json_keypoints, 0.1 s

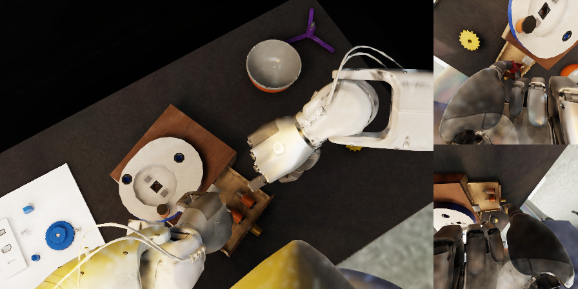R 324 -145 177, -7 3 -100, -41 -91 0, 27, tips -43 -76 195, -40 -113 198, -22 -78 99, -2 -81 93, 16 -87 81. L 326 0 131, 35 7 -93, 20 -98 0, 15, tips -40 83 187, -40 112 194, -20 79 100, 0 81 94, 18 85 83. Camera 222 31 955, 26 -15 -95, -50 -86 0
{"right": {"points": [331.7, -149.2, 296.9, 333.5, -123.7, 177.3, 314.2, -166.9, 177.1], "thumb": [-43.3, -75.6, 194.7], "index": [-40.1, -112.7, 198.0], "middle": [-21.8, -77.8, 99.3], "ring": [-1.6, -80.8, 93.0], "little": [16.3, -87.2, 81.1]}, "left": {"points": [283.4, -7.7, 242.6, 329.2, -16.7, 130.7, 322.4, 17.5, 130.5], "thumb": [-40.3, 83.3, 187.5], "index": [-39.7, 111.7, 193.7], "middle": [-19.6, 78.6, 100.1], "ring": [-0.1, 80.8, 93.8], "little": [18.2, 85.1, 82.8]}}

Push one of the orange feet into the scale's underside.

{"right": {"points": [331.6, -150.0, 296.4, 335.2, -127.5, 176.3, 317.3, -170.4, 176.7], "thumb": [-43.5, -75.5, 194.8], "index": [-40.5, -113.5, 198.3]}, "left": {"points": [281.3, -11.9, 230.5, 326.2, -13.6, 118.8, 322.3, 6.1, 118.7], "thumb": [-40.5, 82.8, 187.7], "index": [-39.6, 111.5, 193.6]}}
